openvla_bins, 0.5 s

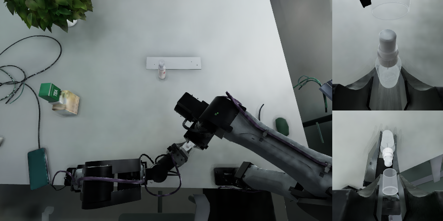R 97 115 576, 2 31 95, 79 58 -21, 23. L 91 156 685, 78 -54 31, 62 75 -24, 30. Camera 729, 0 -32 -95

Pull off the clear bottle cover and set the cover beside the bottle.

128 128 127 129 127 128 0 128 128 128 128 128 128 0
